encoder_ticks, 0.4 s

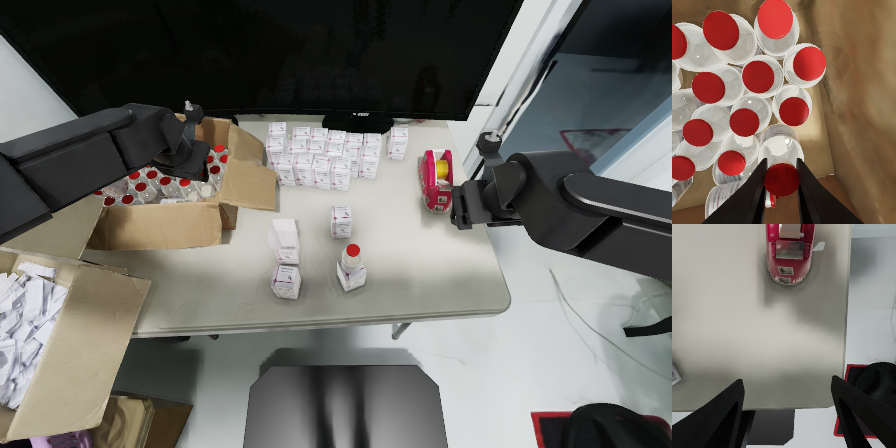R joints -44 46 76 -117 -60 -64 68, 485 -213 149, 26 1 -97, 7 -100 1, 65. L joints 52 -43 -74 72 72 17 -61, 623 313 91, 18 -3 -98, -20 -98 -1, 21. Torso joints 40. Base. Camera 220 25 591, 49 0 -87, -1 -100 0
1544,2571,2907,717,1362,1321,2818,65,2645,1558,1210,2869,2871,2238,1353,21,40,0,0,2048

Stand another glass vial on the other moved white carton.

1544,2571,2907,717,1362,1321,2818,67,2684,1522,1256,2959,2863,2283,1246,17,40,0,0,2048
